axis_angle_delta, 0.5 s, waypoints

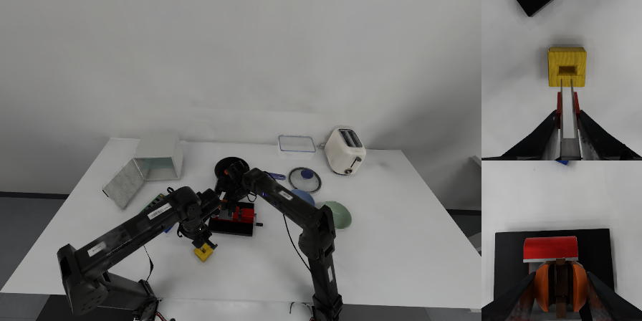R 343 66 99, 5 50 -87, 99 -10 0, 39. L 174 139 144, 0 1 -100, -62 -79 0, 17. Camera -80 8 824, 68 -1 -73, 3 -100 3

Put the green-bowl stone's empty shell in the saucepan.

right position: 8.8 -1.1 3.6; rotation: 0.35 -0.21 -0.91 25.1; gripper: 3.4
left position: 0.0 0.0 0.0; rotation: -0.16 0.35 0.92 0.1; gripper: 1.3
